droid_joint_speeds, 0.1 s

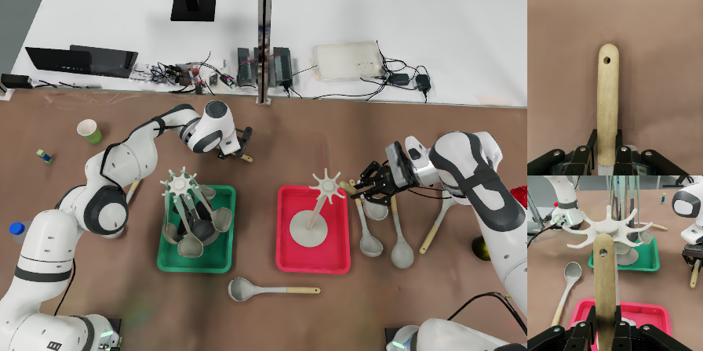R joints -19 -19 24 -137 61 101 -117, 402 -275 359, -12 77 -62, 99 14 -2, 21. L joints -12 68 -35 -58 42 124 62, 703 129 20, 12 -4 -99, -94 32 -12, 21. Camera 25 -16 1267, 42 0 -91, 4 -100 2

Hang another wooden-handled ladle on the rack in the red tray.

[0.01, 0.00, 0.00, 0.00, 0.00, 0.02, 0.00, 1.00, 0.00, 0.02, 0.01, 0.01, 0.00, 0.08, -0.09, 1.00]
